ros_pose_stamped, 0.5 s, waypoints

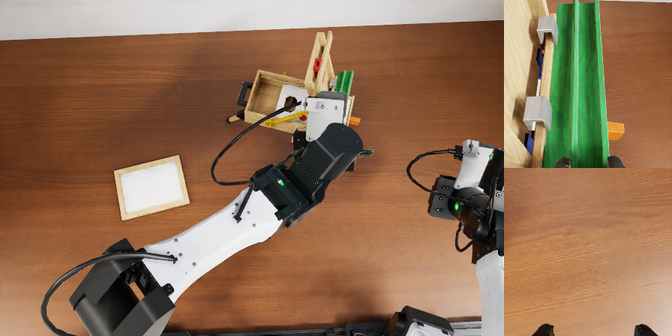R 254 -334 174, 55 -13 -83, -24 -97 0, 34. L 368 -135 223, 78 -41 -47, -30 -91 30, 16. Camera 27 32 896, 37 -2 -93, -5 -100 0
right_pose: {position: {x: 0.2544, y: -0.3344, z: 0.1736}, orientation: {x: 0.949, y: -0.116, z: 0.292, w: 0.034}}
right_gripper: {position: 0.0342}
left_pose: {position: {x: 0.3680, y: -0.1349, z: 0.2229}, orientation: {x: 0.855, y: -0.060, z: 0.472, w: 0.206}}
left_gripper: {position: 0.0163}

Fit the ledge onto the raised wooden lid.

right_pose: {position: {x: 0.2546, y: -0.3342, z: 0.1737}, orientation: {x: 0.949, y: -0.116, z: 0.292, w: 0.034}}
right_gripper: {position: 0.0341}
left_pose: {position: {x: 0.3661, y: -0.1363, z: 0.2146}, orientation: {x: 0.859, y: -0.063, z: 0.469, w: 0.196}}
left_gripper: {position: 0.0000}
